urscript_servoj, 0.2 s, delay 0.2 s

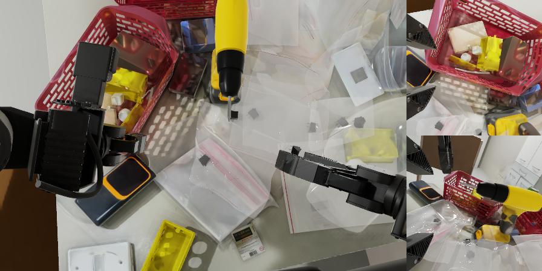R joints 29 -16 -17 -140 -98 64 -24, 302 -82 177, 53 70 -48, 10 -61 -79, 86. L joints -64 65 -76 -125 129 44 64, 379 186 144, 33 -10 -94, -29 -96 0, 57. Camera 147 73 846, 30 -4 -95, -12 -99 0
servoj([0.5135, -0.2877, -0.2983, -2.4468, -1.7184, 1.1190, -0.4187]) # right
rq_move(53) # right
servoj([-1.1121, 1.1390, -1.3241, -2.1799, 2.2586, 0.7621, 1.1198]) # left
rq_move(121) # left

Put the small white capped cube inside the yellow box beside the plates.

servoj([-1.1366, 0.9874, -1.3089, -1.8413, 2.1805, 0.8387, 1.0107]) # left
rq_move(137) # left
